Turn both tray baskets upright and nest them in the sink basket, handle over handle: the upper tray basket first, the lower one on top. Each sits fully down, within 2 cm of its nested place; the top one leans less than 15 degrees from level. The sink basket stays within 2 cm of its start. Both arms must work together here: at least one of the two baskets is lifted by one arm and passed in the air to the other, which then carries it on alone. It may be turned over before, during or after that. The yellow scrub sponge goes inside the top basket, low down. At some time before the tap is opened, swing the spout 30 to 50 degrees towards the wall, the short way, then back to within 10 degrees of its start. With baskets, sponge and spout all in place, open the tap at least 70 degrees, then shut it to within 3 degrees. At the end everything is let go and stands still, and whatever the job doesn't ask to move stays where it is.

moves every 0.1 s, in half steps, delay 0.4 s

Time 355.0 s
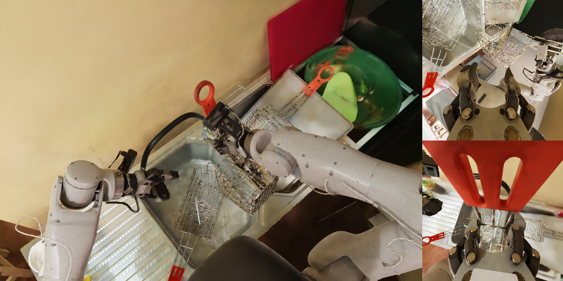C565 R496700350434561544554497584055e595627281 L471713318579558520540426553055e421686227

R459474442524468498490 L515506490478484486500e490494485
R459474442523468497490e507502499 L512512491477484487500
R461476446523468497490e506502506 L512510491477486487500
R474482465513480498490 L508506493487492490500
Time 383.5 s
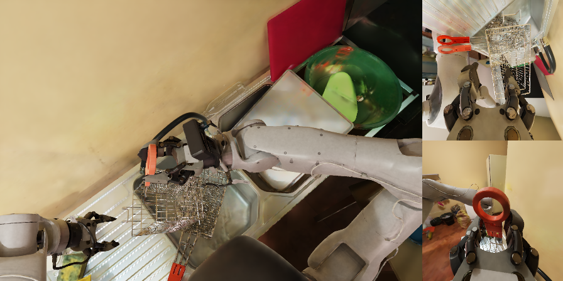C565 R459646306406481472471504596049e592637304 L432717285554582518487487598053e431641206

R477510501 L495492497497494501500e530484519
R481508501 L495496497497496501500e531486522
R484504500 L494498494496496503500
R487502499 L493498496
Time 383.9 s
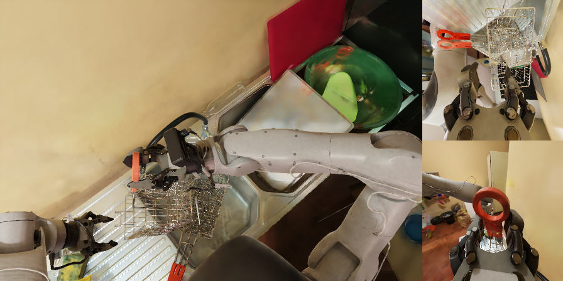C565 R451652305406482471470504595049e584637308 L431715285553583517482491598053e436637210

R488500500501498503490 L497496498497498501500
R488500500 L497496498e521494519
R487500502 L497498498498498499500e526492524
R488500500 L493500496497496501500
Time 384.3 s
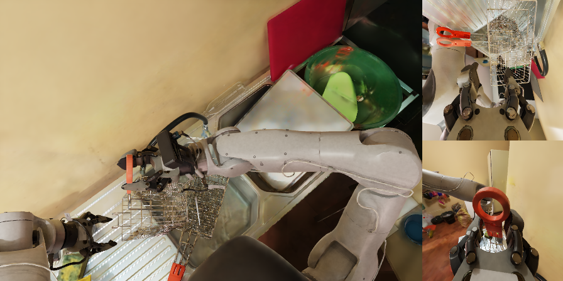C565 R448654305406482471469505595049e580638310 L431714285553583517480492598053e440635213

R493498501 L494498499
R497494501 L497496501
R499492502
R499492502
